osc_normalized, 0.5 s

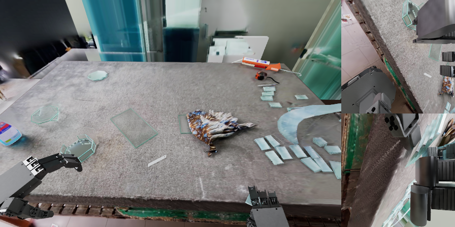R 289 -347 21, 63 -24 -74, -69 27 -68, 0, tips -60 -82 121, -66 -109 131, -33 -84 70, -6 -90 64. L 270 373 196, -7 -35 -93, 99 -16 -1, 123, tips -61 49 146, -92 187 127, -70 213 122, -11 105 32. Base. Camera 58 1 738, 72 0 -69, 0 -100 -1

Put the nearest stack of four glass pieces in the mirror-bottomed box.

[0.005, -0.008, 0.143, 0.011, 0.027, -0.006, 1.00, -0.011, -0.045, -0.063, 0.018, 0.039, -0.031, 0.007, -0.071, 0.182, 0.000, 0.000, 0.000, 0.000, 0.000, 0.000, 0.000, 0.000, 0.000, -0.92, 0.000, 0.000, 0.000, 0.000, 0.000, 0.000, 0.000, 0.000, 0.000, 0.000, 0.000, 0.000, 0.000, 0.000, 0.000]
